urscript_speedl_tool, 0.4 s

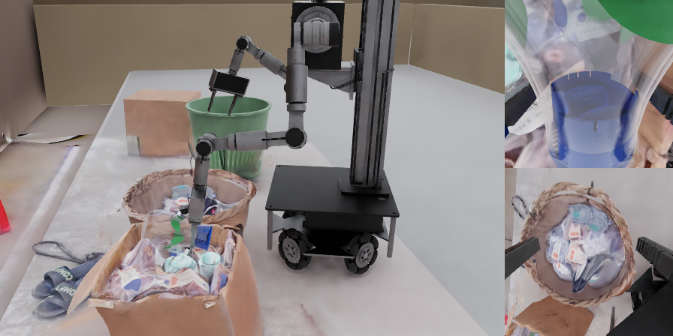R -144 502 2112, -33 94 5, 86 29 42, 92. L -191 758 1421, -14 99 0, -3 -1 100, 82. Base. Camera 1103, 0 34 94, 100 0 0

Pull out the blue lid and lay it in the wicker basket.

speedl(in_tool([0.000, 0.000, 0.000, 0.00, 0.00, 0.00]), a=5) # right
rq_move(0) # right
speedl(in_tool([-0.010, -0.001, -0.034, 0.00, -0.19, 0.01]), a=5) # left
rq_move(141) # left
set_base([0.000, 0.000, 0.000])
